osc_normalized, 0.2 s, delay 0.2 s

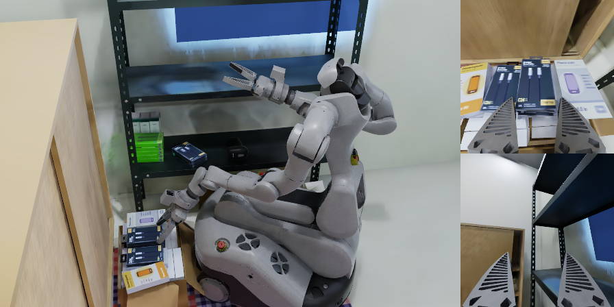R 415 -130 914, 92 18 34, 19 -98 0, 119. L 615 169 272, 53 29 -80, 48 -88 0, 100. Camera -219 1467 1710, 30 -77 -56, -93 -37 0

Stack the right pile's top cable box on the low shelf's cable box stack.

[0.000, 0.000, 0.000, 0.000, 0.000, 0.000, -0.99, 0.001, -0.002, -0.001, 0.000, 0.000, 0.000, -0.67]
